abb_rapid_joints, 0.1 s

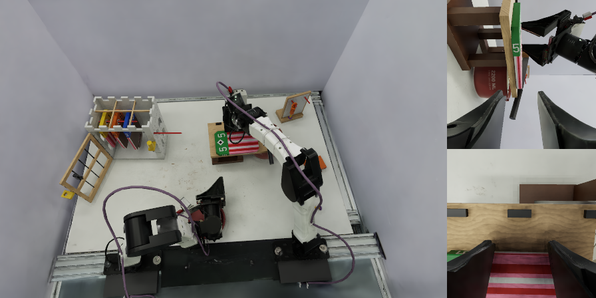R joints 26 119 104 -39 14 18, 482 -108 150, 64 4 -77, 5 -100 -1, 58. L joints -77 114 35 78 -80 -90, 238 -21 144, 100 4 -1, 1 0 100, 34. Camera -99 -21 995, 49 -3 -87, -7 -100 -1
T_ROB_R: MoveAbsJ [25.8,118.8,104.3,-38.9,14.4,18.4], vmax, fine, tool0;
T_ROB_R: g_MoveTo 57.6;
T_ROB_L: MoveAbsJ [-77.4,113.9,34.8,78.5,-80.2,-90.2], vmax, fine, tool0;
T_ROB_L: g_MoveTo 34.0;

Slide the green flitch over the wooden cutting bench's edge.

T_ROB_R: MoveAbsJ [27.8,112.7,95.9,-39.7,15.4,21.1], vmax, fine, tool0;
T_ROB_R: g_MoveTo 57.8;
T_ROB_L: g_MoveTo 34.5;
